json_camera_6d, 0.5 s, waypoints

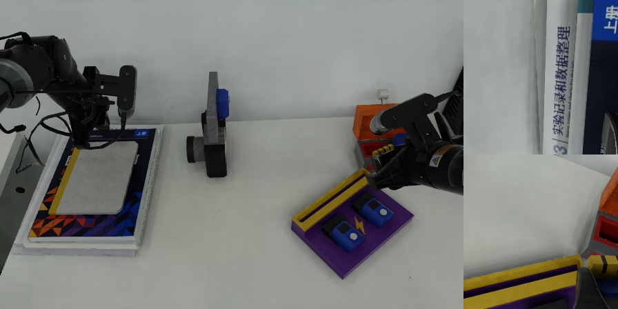R 243 3 605, -15 -9 98, 91 -39 11, 33. L -238 -58 722, 6 32 95, -1 95 -32, 0. Camera 581, -4 -67 -74
{"right": {"position": [0.243, 0.003, 0.605], "rotation": [-0.377, -0.915, -0.145, 0.913, -0.393, 0.106], "gripper": 0.033}, "left": {"position": [-0.238, -0.058, 0.722], "rotation": [0.998, -0.010, -0.057, -0.009, 0.949, -0.315], "gripper": 0.000}}

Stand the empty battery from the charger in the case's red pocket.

{"right": {"position": [0.258, -0.044, 0.670], "rotation": [-0.059, -0.926, -0.374, 0.995, -0.083, 0.048], "gripper": 0.022}, "left": {"position": [-0.238, -0.057, 0.722], "rotation": [0.998, -0.008, -0.056, -0.010, 0.949, -0.314], "gripper": 0.000}}
